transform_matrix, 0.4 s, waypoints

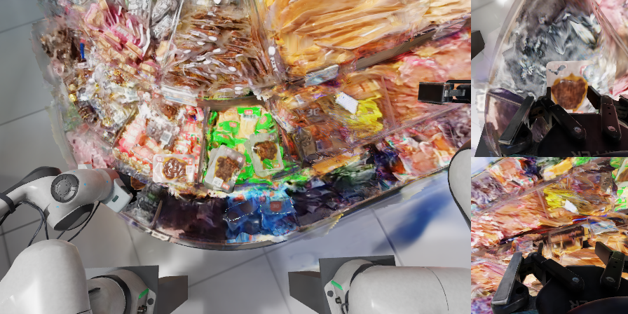R 349 -370 1295, 50 0 -87, 1 100 1, 88. L 348 320 712, 26 -25 -93, 96 1 26, 65. Camera 78 9 1852, 28 -1 -96, -4 -100 0
right matrix: -0.865 0.009 0.502 0.349 0.012 1.000 0.002 -0.370 -0.502 0.008 -0.865 1.295; gripper: 0.088
left matrix: 0.057 0.965 0.257 0.348 0.969 0.009 -0.246 0.320 -0.240 0.263 -0.935 0.712; gripper: 0.065

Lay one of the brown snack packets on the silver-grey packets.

left matrix: 0.059 0.965 0.254 0.345 0.974 0.000 -0.227 0.327 -0.219 0.261 -0.940 0.711
